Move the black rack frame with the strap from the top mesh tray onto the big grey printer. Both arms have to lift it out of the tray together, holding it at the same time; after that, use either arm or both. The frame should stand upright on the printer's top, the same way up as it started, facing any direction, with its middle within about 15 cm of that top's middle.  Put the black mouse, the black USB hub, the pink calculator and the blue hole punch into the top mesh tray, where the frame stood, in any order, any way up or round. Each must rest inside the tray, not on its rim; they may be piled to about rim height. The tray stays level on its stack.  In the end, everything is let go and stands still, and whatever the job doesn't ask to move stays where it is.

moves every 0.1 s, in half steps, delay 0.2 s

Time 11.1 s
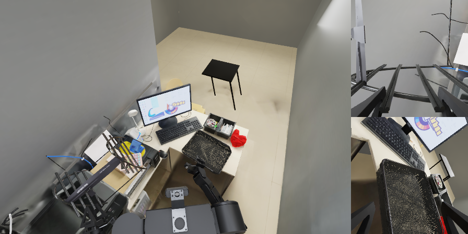C549 R522787394480539590559432543085e582785295 L392717296463468587509592538068e426709187

R390580560467490531494 L422474406467474509490e651470478
R394580560465490531500 L418462408473466514490
R396584559463492531500 L418468426471466511490
R404582559461496531500 L423484445469468505490e528494501
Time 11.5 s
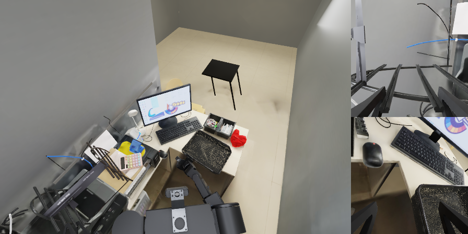C549 R498801406460550577567459562079e565787309 L377711277447483583501598521068e446694183

R406582558459496530500 L425486445469466507490e516500499
R425572549464496525500e444462585 L436506450477470508490
R442564539468498519500e459458578 L445526461483476506490
R476548518484500504500 L466528479490488499490e492532497
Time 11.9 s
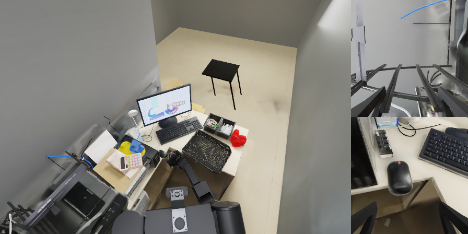C549 R476812417443555561570493571079e551783323 L365710268431496573495600501068e453695182

R494534497490500497500 L479516488494496497490e496522500
R493516487 L486494495
R495510489 L490490497
R495508489 L490496497
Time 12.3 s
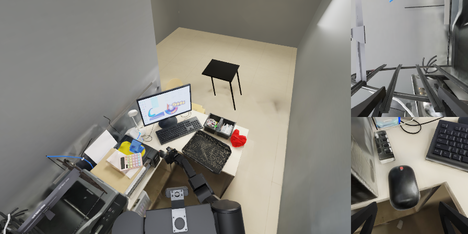C549 R474817421442557558570499572079e548778331 L362714265427499569497600498068e453699182

R495508489 L490496499
R495506491 L492498495
R497506492 L494498499
R499506494 L494500499
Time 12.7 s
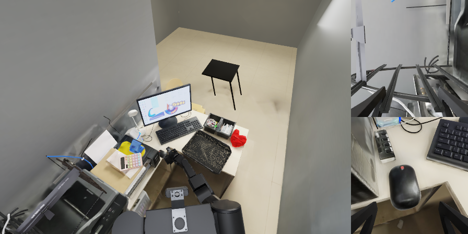C549 R474817421442557557570499572079e547778331 L361714265427499569496600498068e453699182

R500504496
hold
hold
hold
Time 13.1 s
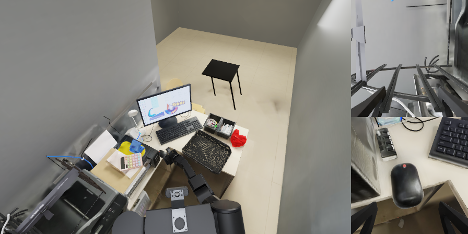C549 R474818420442558557569499572079e546778332 L361713265427499569496600498068e452700182

R487522511 L504512502500504502490
R474544522496500498500 L508524505500510500490
R470554523490500495500 L506540503502510496490e514574503
R475536534 L502544498504508496490e520598506
R488528525 L499530492510502499490
R495528514495500493500 L499522486
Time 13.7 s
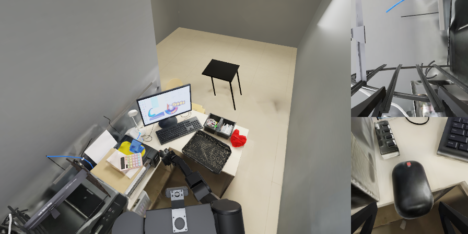C549 R468826424441558557570500572079e541774337 L362720268435500576495600496068e453705182

R497514508 L501526490e521548508
R499502508 L504524496e519552510
R499494508502500500460 L506510501
R499494508502500500460e505488514 L506504501
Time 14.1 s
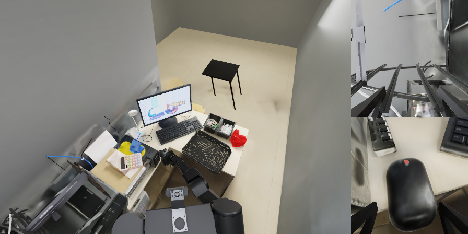C549 R467830424442561555569501572079e538769342 L361723266433499575494600497068e455715183

R501494508502500500460e505488514 L506504501
R507494511502498496460 L506504501
R513494515500502500460 L506504501
R511494513500502500460 L506504501
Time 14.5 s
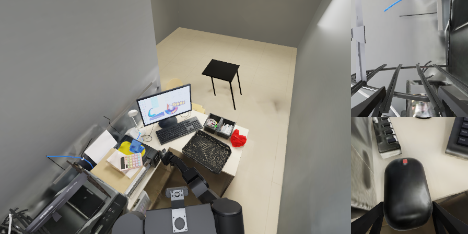C549 R465830423442560555568500573060e538769343 L361723266433499575494600497068e456718184

R509494511 L506504501500500498524
R502496504 L504502502500500498524
R496496502 L504502504500500500522
R494496499 L502508502500502498505
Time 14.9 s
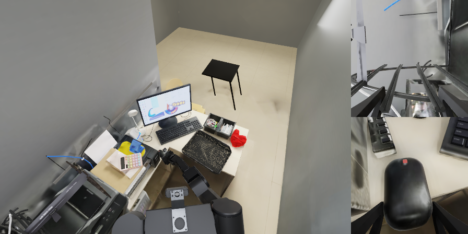C549 R467830425443561555569500572060e539768344 L362722265433498574494600497086e456718184

R496496500 L500510500
R496498500 L496508496
L496508498
L498506498
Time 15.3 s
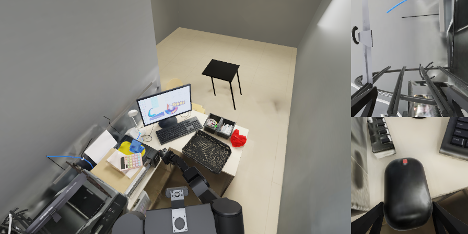C549 R467830425442561555569500572060e539768344 L362722266434497575493600498090e457719184

L498504498
R502484498 L512504483500510498500
R504468496 L527504468500522500500
R508446497504500504490 L525506452498526498500
R513444491 L519506452496532498500e518496502
R511462493503502506490 L501502468496518500500e504506502
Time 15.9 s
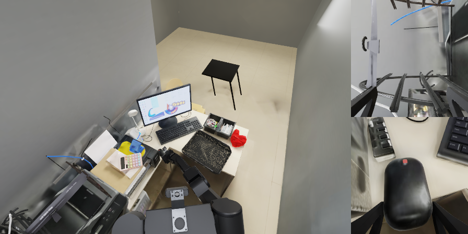C549 R467824425444563554569499573060e541769342 L369723264448496585494600501090e460718184

R506480501503502506490 L486494479
R504500496 L494496497
R507506495 L498496500
R506506497 L498496500
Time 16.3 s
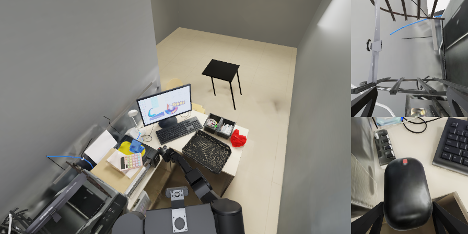C549 R468819425442561555568499573060e543772340 L369724260455499589495600498090e461717184

R506506497 L498496500
R504506496 L498496500
R502504496 L498496500
hold
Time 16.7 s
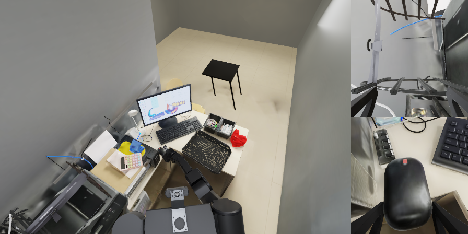C549 R468820424442561555569500572060e543772339 L369724260455499589494600499090e461717184

hold
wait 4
R531470517504510498490 L520484542507512487500
R559440532508520499490 L540468584515526471500
R589422555514530503490 L569472621515540465500
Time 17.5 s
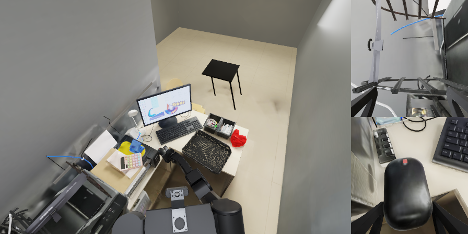C549 R470819424444562556570500571060e545773338 L369723260454497589500600504090e459716184

R602422566516536503490 L582486628516542459500e448510499
R613442555514544503490 L590512613516538453500e463542507
R621460541514548503490 L591510605522534456500
R629486520510552503490e529520467 L595526597519532450500
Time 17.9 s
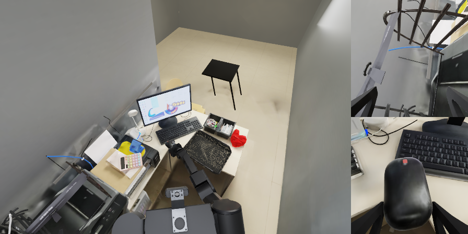C549 R491805437461554574587496549060e551776334 L381720281475495597533593513090e452716184

R635496513510554505490e525520466 L600538594517532449500
R632502504510552503490 L598542591517528445500e472578523
R631510500508556505490 L598544593517526443500e473596534
R627516500505556507490 L589540599515520445500
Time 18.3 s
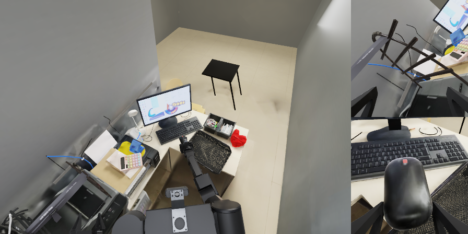C549 R520804440493548587599496511060e555780329 L396729297487491599569571515090e446728187

R624522504501556506490 L585544604512518439500
R588544526485542509490 L576540616508512440500
R558564550469530511490 L565540621504506440500e484646605
R523556554475516508490 L555534624499504442500
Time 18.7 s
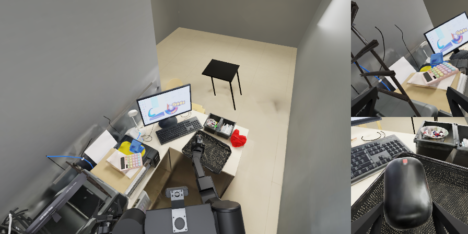C549 R547809441525548584596500472060e554779329 L409741317488491599593535515090e441750199

R496558540482506504490 L540534626493498441500
R483576508484500503490 L528538627489494441500
R483576492486498503490 L520540628485490440500e541610683
R484542495492498501490 L512538628483486442500e550588692
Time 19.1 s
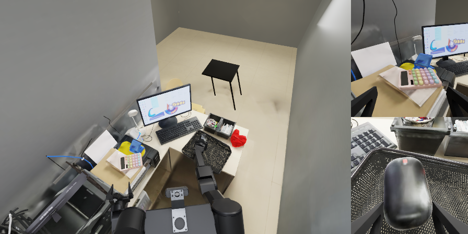C549 R552818449530557576593500464060e553772340 L415749342482504598598496518090e440776226

R486508505 L508532625485482444500
R483496506500498502515 L507528621483482446500
R483496506500498502515 L503526617483478446500
R486496505500500502513e501490510 L499518614485476448500e516496672
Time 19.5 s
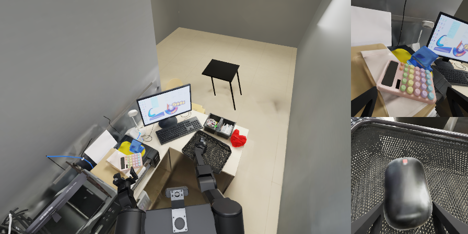C549 R552823448529560575593499464060e552770342 L413758366473528592585462536090e448790263

R486498505e503490510 L500518612483476448500e499480661
R485482493499494494500 L492512606480476456500
R488470477 L486506603480470454500
R481438464 L491508600480468452500e494440646
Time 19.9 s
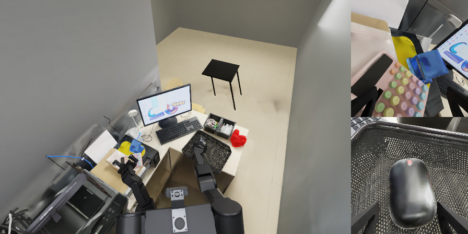C549 R550823448529562573593499464073e552771341 L410761386468549581556441558090e452788297

R476422456506498501500 L489512599480468452500e476432632
R474402459510498503500 L477512592478470460500
R477390466510498503500 L478510590478472460500
R487422485510498501500 L481522571481476466500
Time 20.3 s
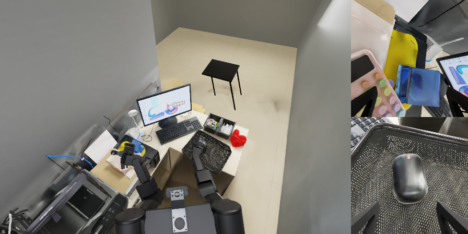C549 R547812439529563572593498464073e553777334 L407762404470569565517436575090e451776325

R494466497508498501500 L489534555482482472500e471446558
R497502494e516498499 L491528527490490483500e474474526
R497508494e516498499 L486518505492498499500
R497508494 L496504498
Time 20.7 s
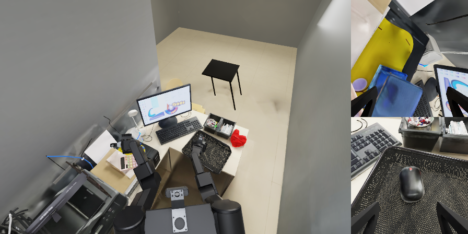C549 R546800438529560575593501464073e554778331 L404764416477581555493443582090e448764340

R497508494 L496502496
R495510493 L498500496
R498508496 L496500496
R500506496
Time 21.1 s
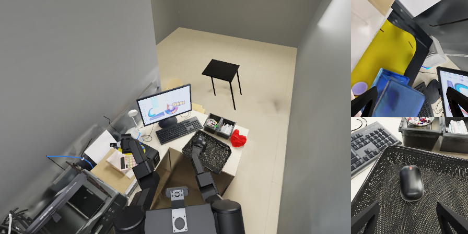C549 R546801438528560575593500464073e556778331 L404765416477581554493443582090e447763340

L496502498
L496502498
L498502498
L498502498
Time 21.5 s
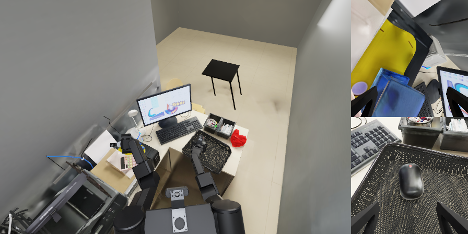C549 R546802437528561574593500464073e556778331 L404765416477581554493443582090e447763340

hold
hold
hold
hold
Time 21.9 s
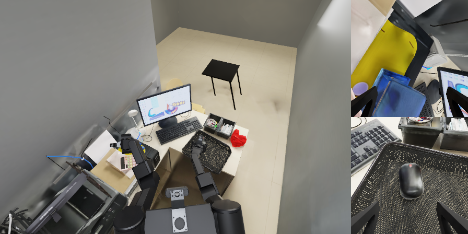C549 R546802437528561574593500464073e556778331 L404765416477581554493443582090e447764340

L500516500
L502534502
L506544501
L508544499
L508532501e489514487
L514528501e485512487
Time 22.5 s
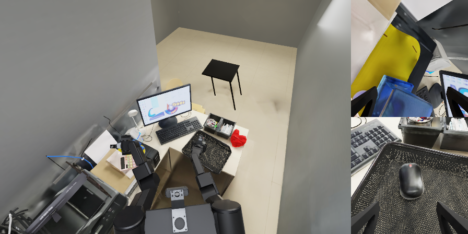C549 R546802437528561574593500464073e556778331 L402770416474580554493442582090e447765338

L504516500
L496506500
L519502488500502500500
L539502473502504502500
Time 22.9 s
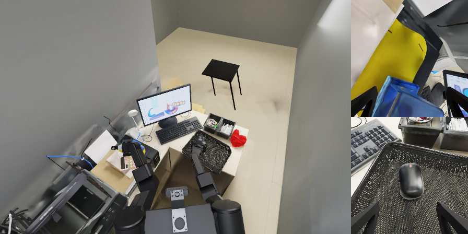C549 R546802437528561574593500464073e556778331 L403774415476580554493443582090e446768335

L546500464503506506500
L555496465506506505500
L555496465506506503500e515530463
L552498463504506500500e510528461
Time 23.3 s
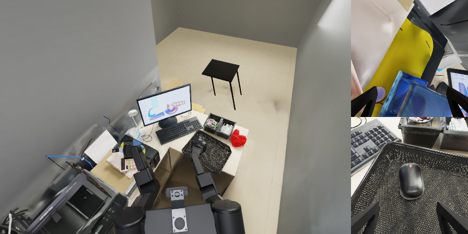C549 R546802437528561574593500464073e556778331 L408774409473579555497442582090e448772330

L540498460504506504500
L538496457506504505500
L529498473
L527500494
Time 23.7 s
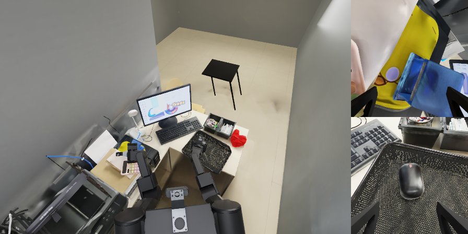C549 R546802437528561574593500464073e556778331 L414774400471577557501441581090e450777324

L516500505
L514500505
L516500505
L514500505
L514500505
L510500503
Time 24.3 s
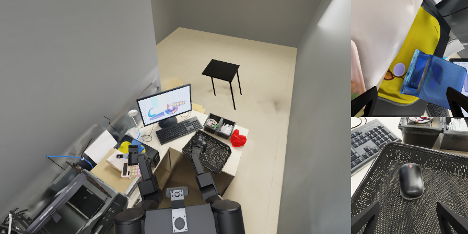C549 R546802437528561574593500464073e556778331 L416774399472577558502440580090e451779321

L504500502
hold
hold
L509500489
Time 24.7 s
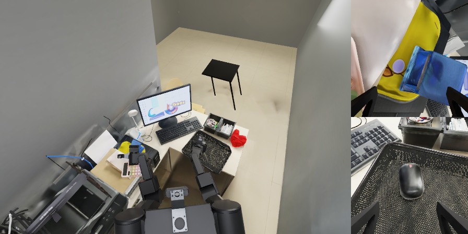C549 R546802437528561574593500464073e556778331 L417774399473577558501440580090e453779321

L518500478
L525500468502502502500
L525502464
L512504475
L503504490
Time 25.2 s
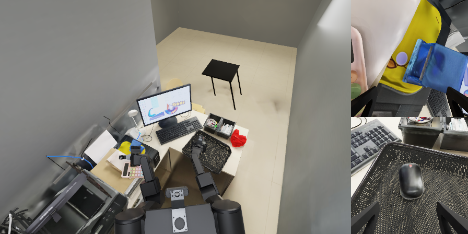C549 R546802437528561574593500464073e556778331 L421773395473576559503440580090e454780318

L492476499517508510500
L491448505537516515500
L487446489521516534500e437520462
L486460479500516546500e414512474
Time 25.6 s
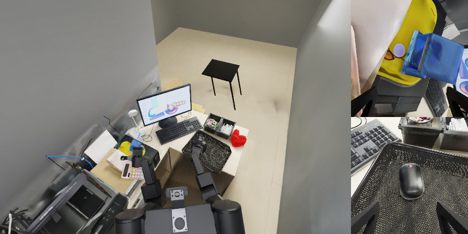C549 R546802437528561574593500464073e556778331 L425770397477568570511431571090e453782315

L501476488487526557500
L511490485484526559500
L521498488482530559493
L514498483482528561493
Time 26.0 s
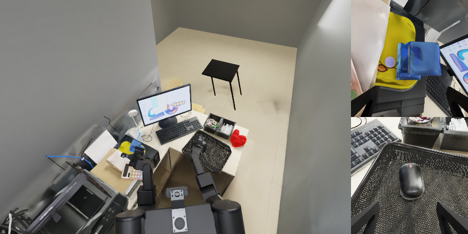C549 R546802437528561574593500464073e556778331 L426764394465560571545444570090e441784309

L511502485481528558488
L515504485481526558492
L519510486481526558489e475506466
L521518486477526556493e483508464
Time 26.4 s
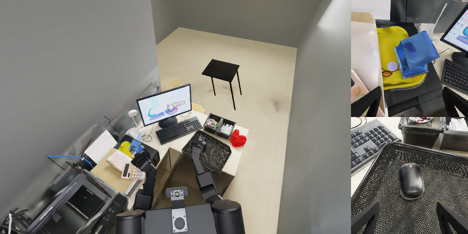C549 R546802437528561574593500464073e556778331 L430763392455553572575480562076e434785304

L524524484477524554490
L525522488477526556493
L519526486474522560489e479504472
L519530486472520560493e495508467
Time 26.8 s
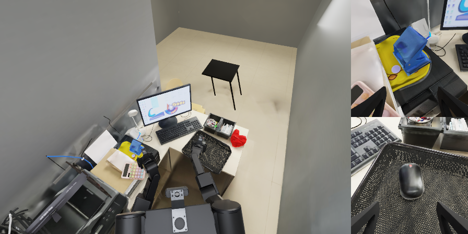C549 R546802437528561574593500464073e556778331 L437766390449545574586522546063e430786299

L526544476469516551489
L527536470469512555493
L520534462467506557489e511510467
L510532455468500559493e522516456
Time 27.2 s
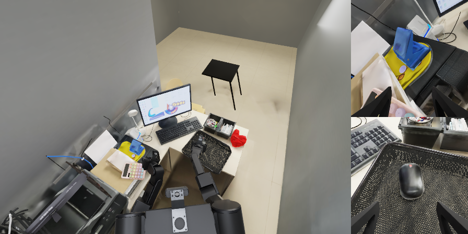C549 R546802437528561574593500464073e556778331 L443770386441536572572564527049e428787294

L512542441469490551492
L516532439471490556500
L514530437471488556500e533514449
L508530432473484554500e553520431
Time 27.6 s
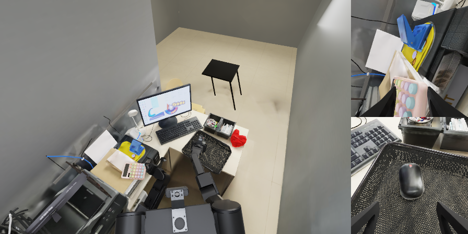C549 R546802437528561574593500464073e556778331 L445774375424521562536592513038e431789287

L508542436475480534500
L503528450483484531500
L496516476490492519500e527506466
L497516492494496501500e520504480
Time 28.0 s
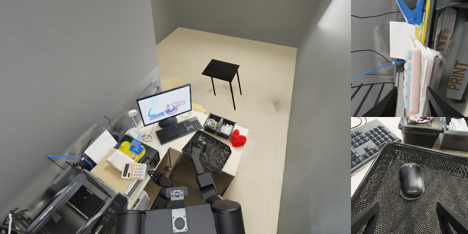C549 R546802437528561574593500464073e556778331 L447777363414500551502600503038e438791279

L494508495
L492502499
L492502499
L492502499
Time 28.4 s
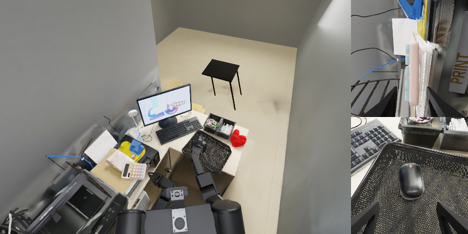C549 R546802437528561574593500464073e556778331 L447779362414502551502600500038e440792276

L494504499
L496502500
hold
hold
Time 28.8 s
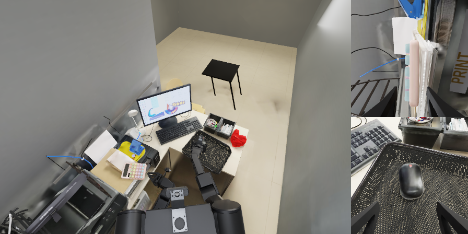C549 R546802437528561574593500464073e556778331 L446779362413502550502600500038e440792276

hold
L475500512
L451500526
L441500529e501500494
L443498527e513502489
L462504515
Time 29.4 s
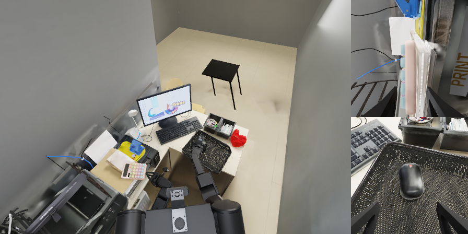C549 R546802437528561574593500464073e556778331 L439780366414500552500600499038e439792275

L483504514
L493502509e518502496
L496500504e521502492
hold
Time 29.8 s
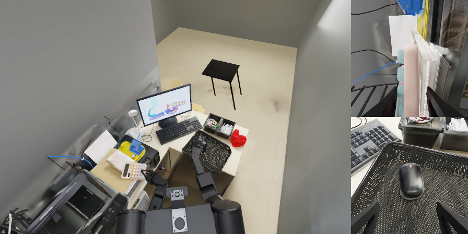C549 R546802437528561574593500464073e556778331 L433780369414500551499600499038e440792274

L506500501
L506500501500502498461
L506500501500502498462
L504498500500500498477
